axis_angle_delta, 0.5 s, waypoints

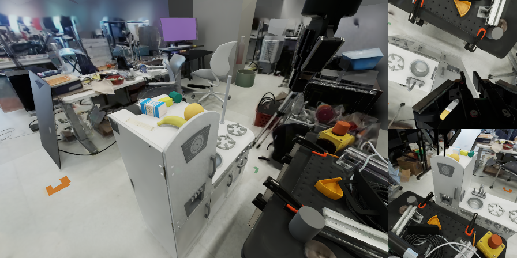R 390 87 267, 1 4 -100, -48 88 3, 21. Camera 313 466 373, 58 -58 -57, -70 -71 1

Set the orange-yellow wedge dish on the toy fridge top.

position: -11.3 -3.0 -17.5; rotation: -0.41 0.36 0.84 33.1; gripper: 2.1
